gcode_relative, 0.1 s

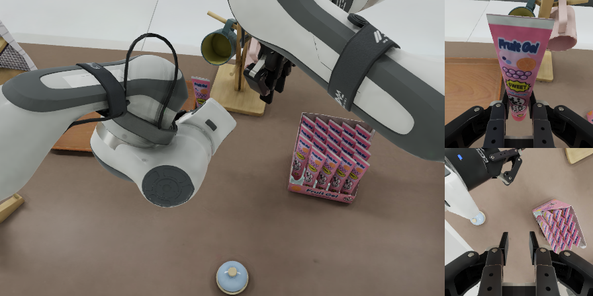R 463 -21 364, 0 2 -100, 83 -55 -1, 30. L 551 112 187, 84 0 -54, 3 -100 4, 27. Camera 2 2 851, 57 7 -82, 12 -99 -1

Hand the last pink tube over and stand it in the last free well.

T1 G91 G1 X0.0 Y0.0 Z0.0 A-0.1 B0.1 C0.0 S30.3
T2 G91 G1 X-6.3 Y-12.6 Z2.8 A0.0 B0.0 C-1.2 S0.0
